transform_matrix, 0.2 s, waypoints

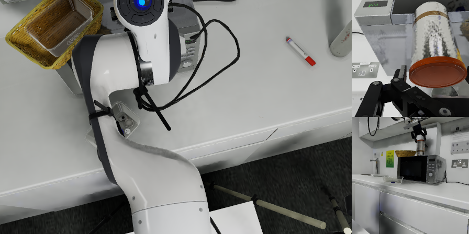R 647 -39 379, 57 -3 -82, 5 100 0, 85. Camera 140 -8 1050, 31 -7 -95, -22 -97 0
matrix: -0.823 0.050 0.566 0.647 0.041 0.999 -0.030 -0.039 -0.567 -0.001 -0.824 0.379; gripper: 0.085

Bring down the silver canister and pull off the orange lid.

matrix: -0.819 0.050 0.572 0.646 0.040 0.999 -0.030 -0.041 -0.573 -0.002 -0.820 0.378; gripper: 0.060
